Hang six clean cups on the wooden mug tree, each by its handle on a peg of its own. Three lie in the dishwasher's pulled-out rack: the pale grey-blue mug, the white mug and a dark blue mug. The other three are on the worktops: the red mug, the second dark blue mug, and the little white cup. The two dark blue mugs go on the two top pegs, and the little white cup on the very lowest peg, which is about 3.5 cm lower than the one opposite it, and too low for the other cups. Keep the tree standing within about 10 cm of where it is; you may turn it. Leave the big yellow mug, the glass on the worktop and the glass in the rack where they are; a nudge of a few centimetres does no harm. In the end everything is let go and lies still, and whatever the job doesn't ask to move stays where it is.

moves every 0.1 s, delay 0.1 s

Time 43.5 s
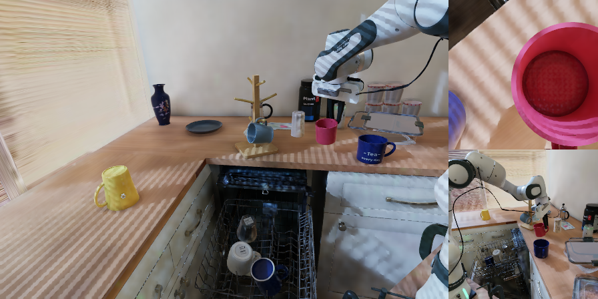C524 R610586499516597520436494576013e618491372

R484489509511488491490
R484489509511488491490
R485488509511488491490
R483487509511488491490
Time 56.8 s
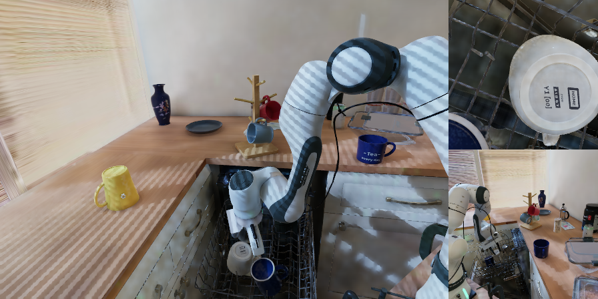C524 R517675419512596527484475596044e575519386

hold
R501513502500499501500
R502525506499498501500
R503532508
R501528509
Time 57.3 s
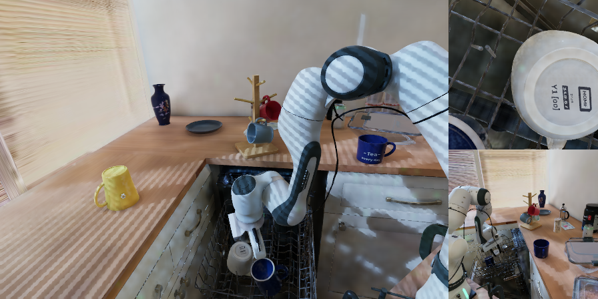C524 R519683420511596526483476596044e572523388

R500523507
R501523507
R500515504500500501460
R499504502500500501460
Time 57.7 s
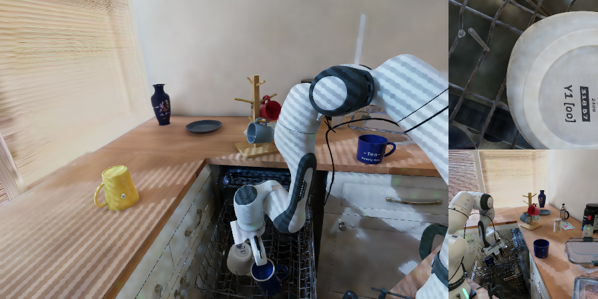C524 R519692423510596526483476596031e570530391

R499497501501500500469
R500498500501500500486
R499498500500500500486
R499498500500500500486
